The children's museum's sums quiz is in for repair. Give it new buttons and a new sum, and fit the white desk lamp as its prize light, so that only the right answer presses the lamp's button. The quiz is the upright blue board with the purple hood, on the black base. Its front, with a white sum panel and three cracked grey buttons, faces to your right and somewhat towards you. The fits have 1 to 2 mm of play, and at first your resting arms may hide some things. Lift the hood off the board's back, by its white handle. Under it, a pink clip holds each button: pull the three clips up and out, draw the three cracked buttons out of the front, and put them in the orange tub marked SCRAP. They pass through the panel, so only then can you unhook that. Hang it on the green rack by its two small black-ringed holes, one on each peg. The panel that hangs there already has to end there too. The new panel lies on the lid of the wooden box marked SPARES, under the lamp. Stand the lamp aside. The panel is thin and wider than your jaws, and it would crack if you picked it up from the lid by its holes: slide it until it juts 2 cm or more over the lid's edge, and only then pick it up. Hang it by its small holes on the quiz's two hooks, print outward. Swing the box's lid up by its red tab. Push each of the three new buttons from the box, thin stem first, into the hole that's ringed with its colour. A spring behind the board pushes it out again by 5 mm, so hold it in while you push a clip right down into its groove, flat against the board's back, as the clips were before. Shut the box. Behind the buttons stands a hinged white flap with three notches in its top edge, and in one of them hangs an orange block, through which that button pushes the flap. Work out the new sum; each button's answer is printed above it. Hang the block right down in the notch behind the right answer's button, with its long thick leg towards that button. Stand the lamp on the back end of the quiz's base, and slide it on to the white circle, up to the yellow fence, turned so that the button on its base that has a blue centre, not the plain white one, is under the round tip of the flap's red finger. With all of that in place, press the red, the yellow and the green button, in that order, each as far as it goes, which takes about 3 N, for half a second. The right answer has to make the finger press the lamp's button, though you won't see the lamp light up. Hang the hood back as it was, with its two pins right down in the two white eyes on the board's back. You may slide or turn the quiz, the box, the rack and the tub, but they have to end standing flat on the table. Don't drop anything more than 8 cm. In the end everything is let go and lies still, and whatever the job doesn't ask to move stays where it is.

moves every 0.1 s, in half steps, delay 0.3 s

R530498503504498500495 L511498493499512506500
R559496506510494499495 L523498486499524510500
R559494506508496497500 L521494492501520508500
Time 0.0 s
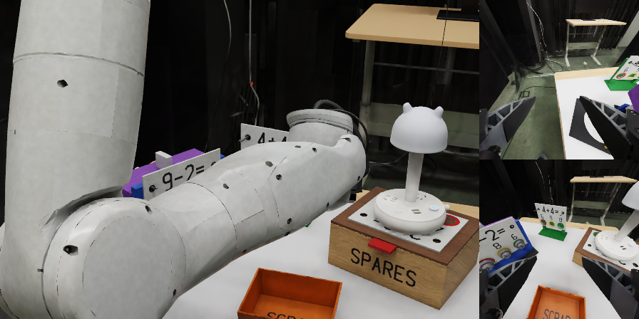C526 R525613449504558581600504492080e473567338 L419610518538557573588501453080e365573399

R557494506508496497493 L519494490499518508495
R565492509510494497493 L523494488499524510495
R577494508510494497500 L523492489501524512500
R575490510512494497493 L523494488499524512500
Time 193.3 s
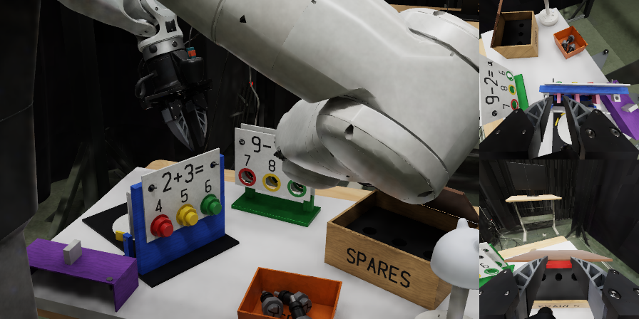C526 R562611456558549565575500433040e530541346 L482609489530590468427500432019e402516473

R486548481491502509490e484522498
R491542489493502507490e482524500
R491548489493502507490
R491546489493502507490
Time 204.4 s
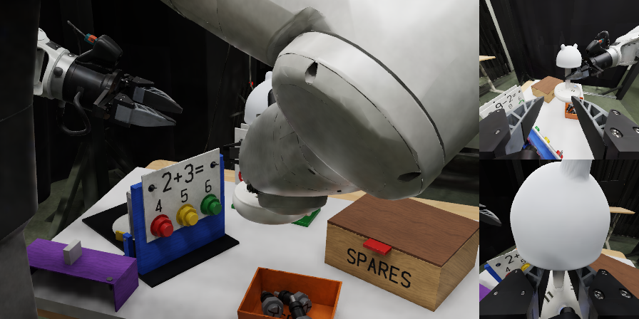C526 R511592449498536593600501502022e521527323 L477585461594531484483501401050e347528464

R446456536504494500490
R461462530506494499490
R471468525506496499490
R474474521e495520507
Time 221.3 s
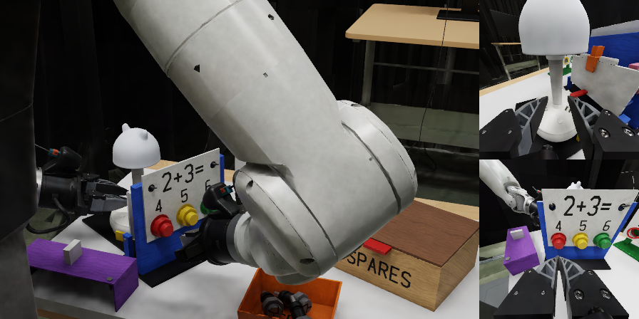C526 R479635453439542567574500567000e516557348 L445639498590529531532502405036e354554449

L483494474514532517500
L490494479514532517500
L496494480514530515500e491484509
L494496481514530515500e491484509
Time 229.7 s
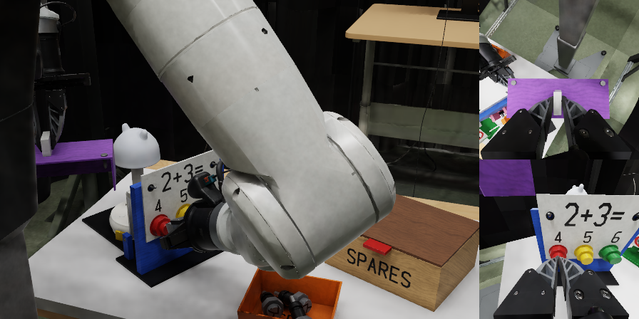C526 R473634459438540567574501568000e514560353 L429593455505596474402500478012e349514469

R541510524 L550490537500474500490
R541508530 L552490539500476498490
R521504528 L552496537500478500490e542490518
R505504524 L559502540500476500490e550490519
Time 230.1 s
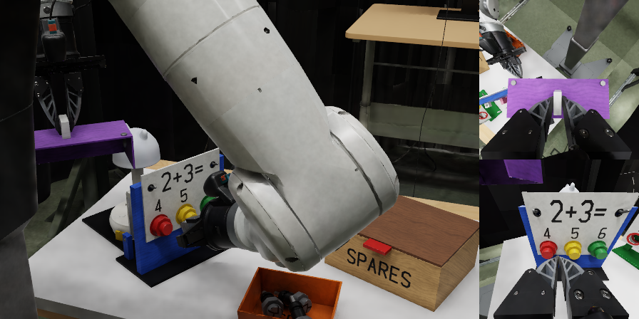C526 R480635463438541567574501568000e515561356 L437589462510597477408500461012e354512471

R496508521 L561500546502476500490
R501510510 L535500528502486500490
R500510504 L537500526500486500490
R498510504 L550502537500480500490
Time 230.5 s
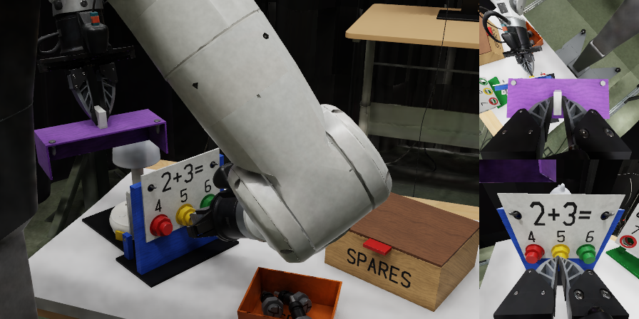C526 R481634469438540568574500567000e514562360 L449589470514597479416500446012e362511474

R497510506 L563500544500478500490
R498508504 L537500526500486500490
R500506500 L531498529500494500490
R502506498 L534498539
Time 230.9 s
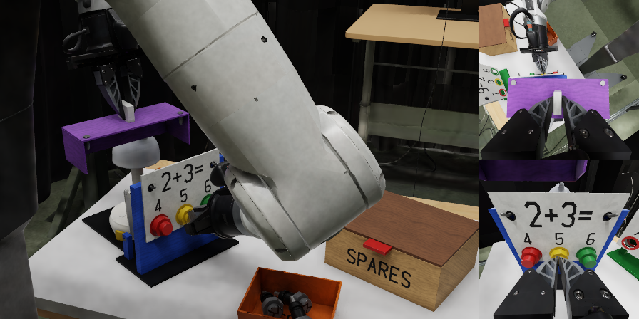C526 R480634470439541567574500567000e514563362 L458589477516597481423500436012e371512476

R502506498 L536496540500496500490
R502506498 L527494531
R502506498 L514506517
R502504498 L505518508
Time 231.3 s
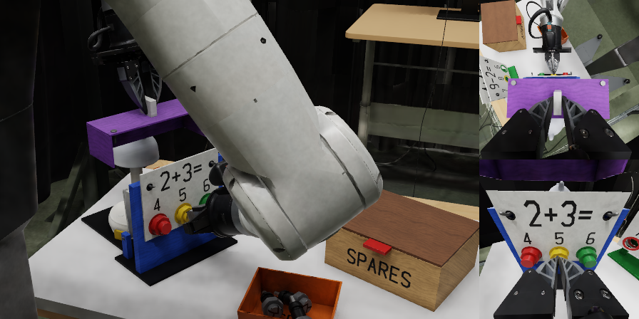C526 R480634471439541567574500567000e513563362 L465589483517597481425500434012e378513477

R502504498 L500522502
R502504498 L498520500e504498500
R502504498 L500516500e504496502
R502502498 L498512504
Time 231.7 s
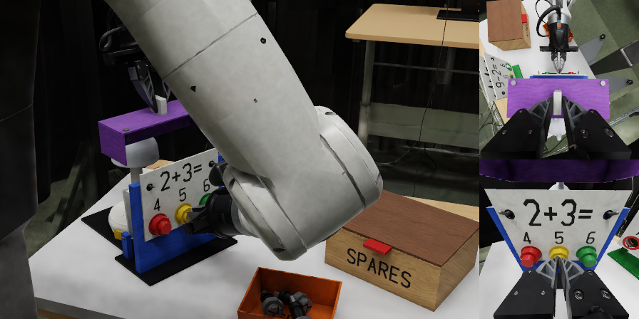C526 R480635471439541567574500567000e513563362 L467591485517597481425500434012e381513477

R502502498 L500510504
R502502498 L500512502
R502502498 L498514500
R502502498 L498510500
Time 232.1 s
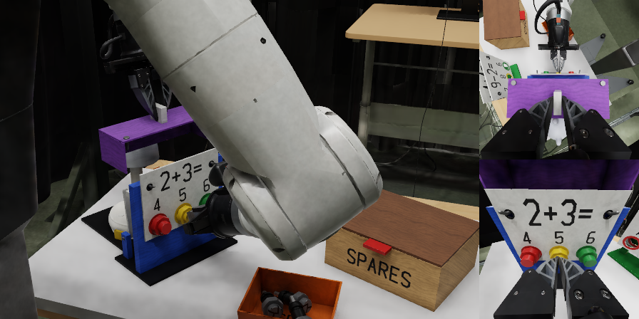C526 R480635471439542567574500567000e513563362 L467594486517597481425500434012e382514476

R502502498 L498504500
hold
hold
hold
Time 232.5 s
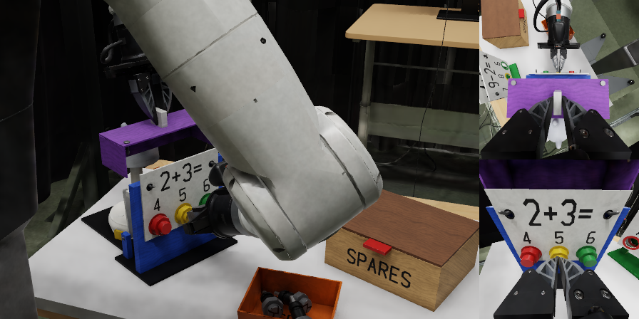C526 R480635471439542567574500567000e513563362 L467596485517597481425500434012e382514476

R516502484
R533502470
R550504495
R553506525
R538496534
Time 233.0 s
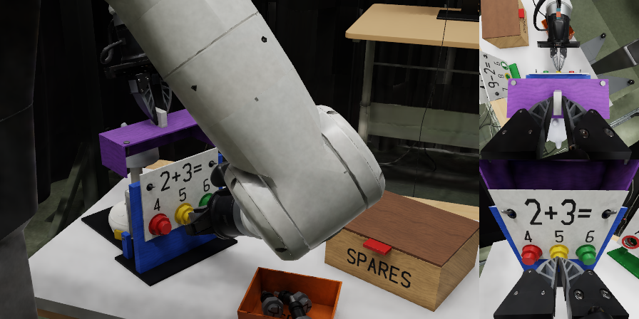C526 R483634468438541567574500567000e514562362 L467596485517597481425500434012e382514476

R524492538
R520496534
R520494536
R513494525
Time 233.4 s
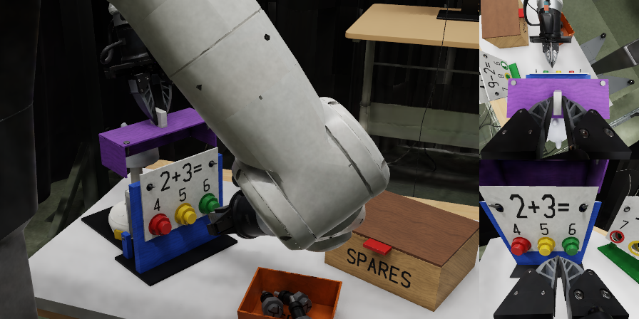C526 R490636472439542567574501567000e515562366 L467596485517597481425500434012e382514476

R500496520
R492498515
R490500515
R493500513
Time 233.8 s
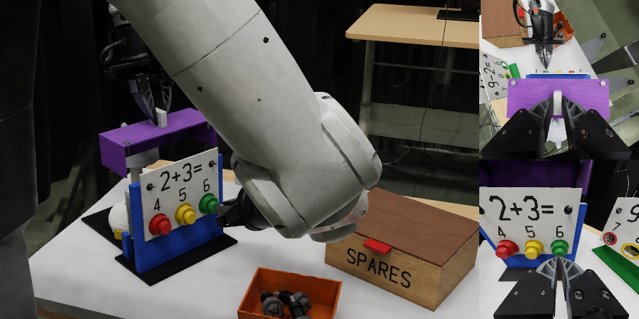C526 R492635477439542567574500567000e515563371 L467596485517597481425500434012e382514476

R493500511
R493500511
R493498511
R495498511
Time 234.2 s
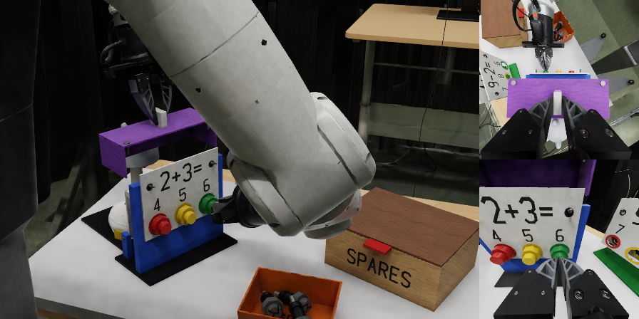C526 R490635479439542567574500567000e514563372 L467596485517597481425500434012e382514476

R497500508
R498500504
hold
hold
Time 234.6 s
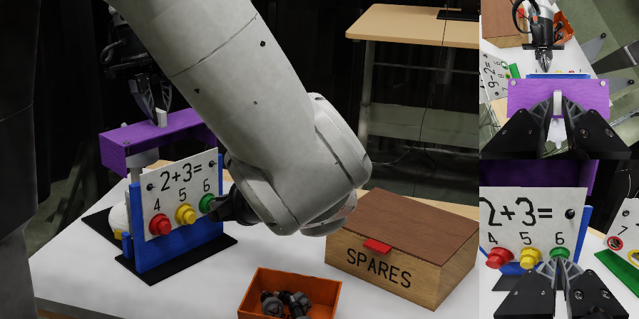C526 R489635481439542567574500567000e514563373 L467596485517597481425500434012e382514476

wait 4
R510488481 L500502502
R520476460 L498504504
R530476440 L498504504
R531480432
R531484430 L500516498
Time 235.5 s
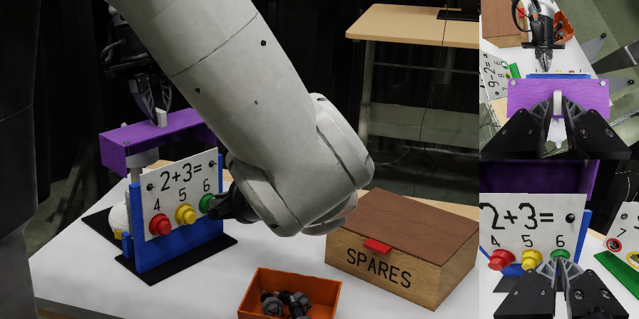C526 R490632478438541568574500567000e515562369 L466596486517597481425500433012e382515476

R529484433 L502530496
R520494458 L501540494
R510504481 L501542494
R503504494 L499544494
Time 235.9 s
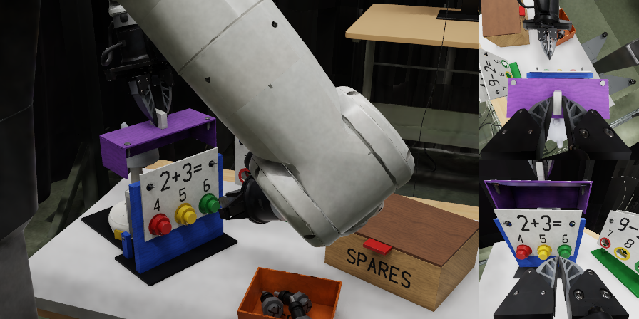C526 R495626467439541568574500567000e520558360 L467599487517597482425501433012e382516476

R504502496 L499540492
R504502496 L501530494
R504502496 L502524496
R504502496 L502522496
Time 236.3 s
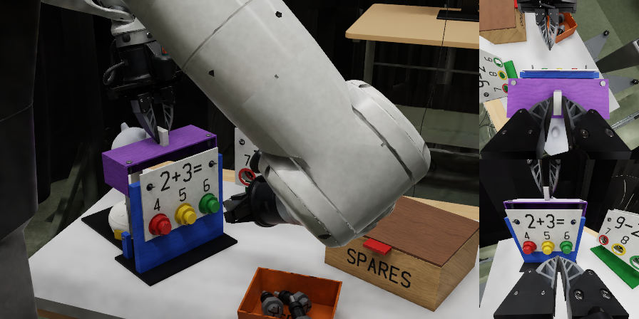C526 R496626465439542567574500567000e521556357 L467607486517597482425501433012e384520475

L500520496
L502516496
L500510496
L500510496
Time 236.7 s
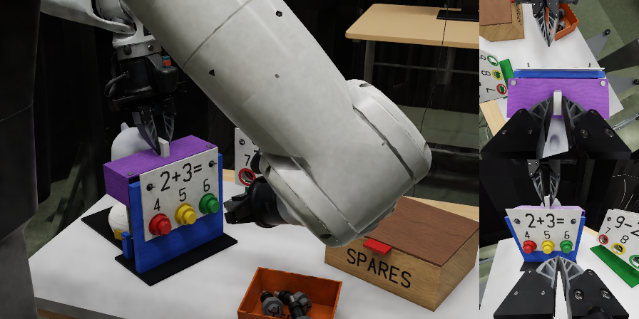C526 R496626464439542567574500567000e521556356 L467611486517597482425500433012e385521475

L500512496
L500514496
L502514496
L502510498
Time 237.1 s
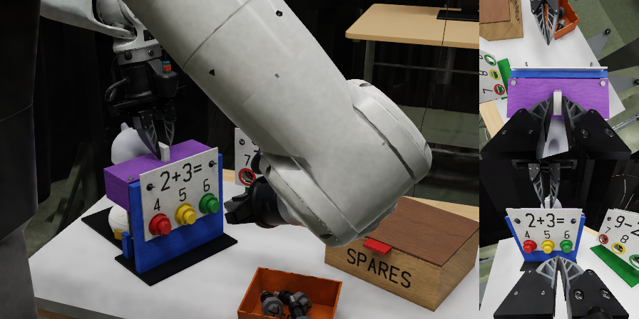C526 R497627464439542567574500567000e521556356 L467613486517597482425500433012e385523474

L500506498
hold
hold
L500510498
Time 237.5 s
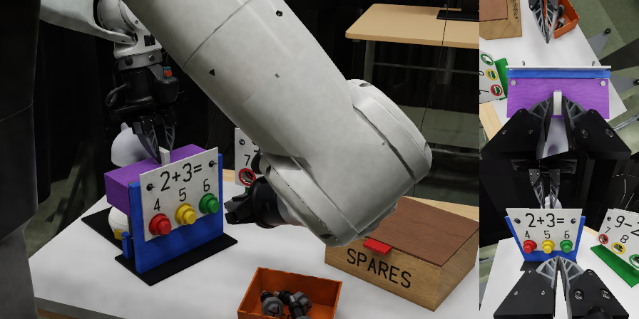C526 R497627464439542567574500567000e521556356 L467614486517597481425500433012e386524474

L500518498
L500514498500500500525
L500504498500500500525
L500502498498500500519
hold
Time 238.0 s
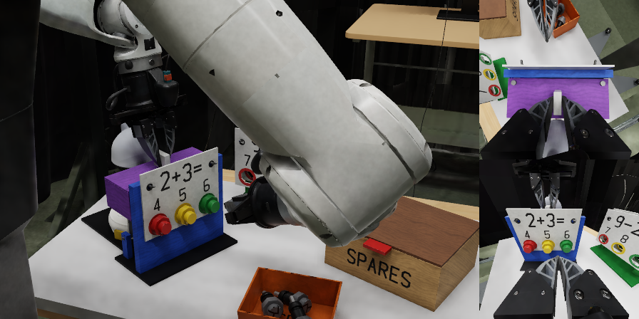C526 R497627464439542567574500567000e521556356 L467616486517597482425501433017e386524474

hold
L499502494
L499502494
L496478500
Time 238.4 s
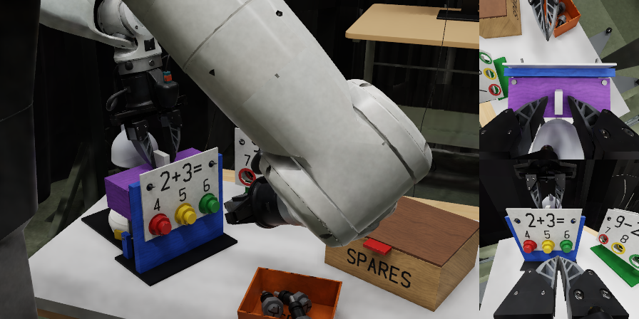C526 R497627464439542567574500567000e521556356 L467616486517597482425501433036e386524474

L492456505
L494440517
L492438517
L492438515
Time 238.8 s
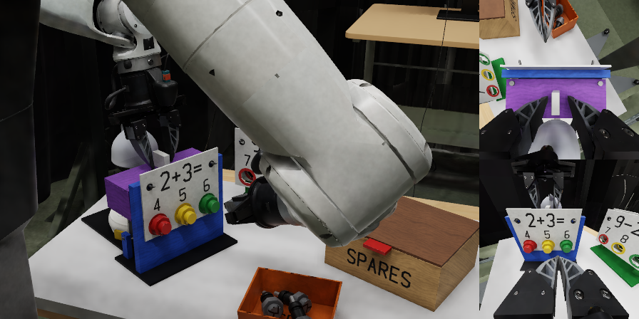C526 R497627464439542567574500567000e521556356 L466613486517597480425499434036e385523474

L491440513
L497464508
L501486506
hold
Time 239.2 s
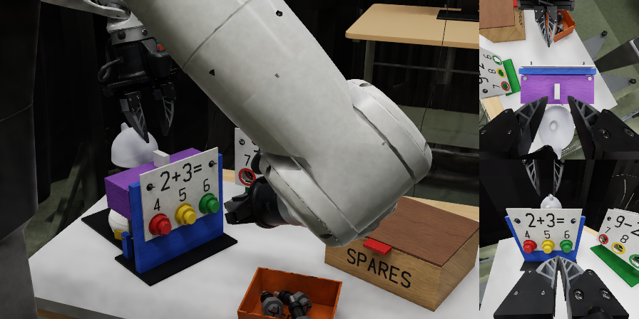C526 R497627464439542567574500567000e521556356 L464601488517597480425500434036e382518476

hold
R500500500500500500540
R498500500500500500540
R500500500500500500529
R500500500500500500509
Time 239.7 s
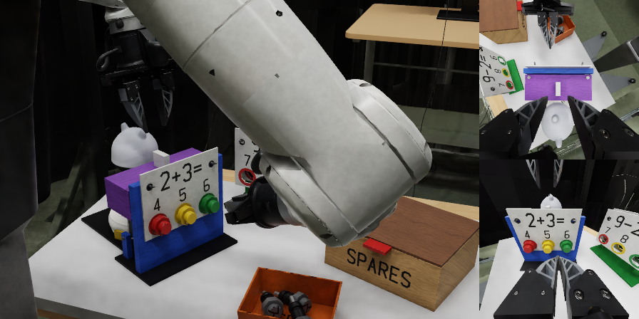C526 R497627464439542567574500567010e521556356 L464600489517597481425500434036e381516476

hold
hold
hold
hold
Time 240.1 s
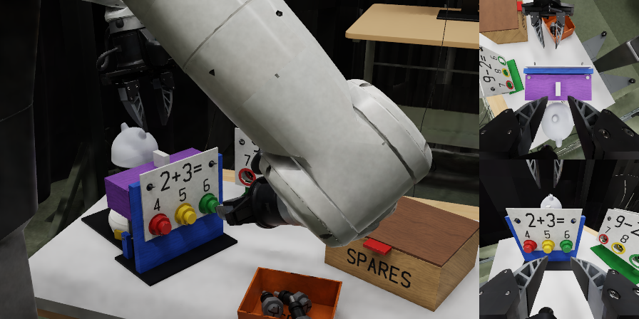C526 R497627464439542567574500567039e521556356 L464600489517597481425500434036e381516476

hold
hold
hold
hold
